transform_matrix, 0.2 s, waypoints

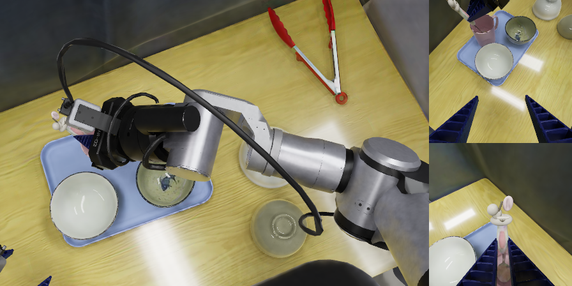R 487 123 143, 47 68 -56, 82 -57 0, 17. L 289 257 204, 37 -53 -77, -82 -57 0, 74. Camera 167 -5 1014, 23 -10 -97, -38 -93 0
right matrix: 0.323 0.819 0.474 0.487 0.455 -0.574 0.681 0.123 0.830 -0.005 -0.558 0.143; gripper: 0.017
left matrix: 0.436 -0.822 0.366 0.289 -0.631 -0.570 -0.527 0.257 0.642 -0.001 -0.767 0.204; gripper: 0.074

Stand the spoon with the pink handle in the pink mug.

right matrix: 0.325 0.820 0.471 0.487 0.456 -0.572 0.682 0.124 0.829 -0.007 -0.560 0.137; gripper: 0.000
left matrix: 0.436 -0.822 0.366 0.289 -0.631 -0.569 -0.527 0.257 0.642 -0.001 -0.767 0.204
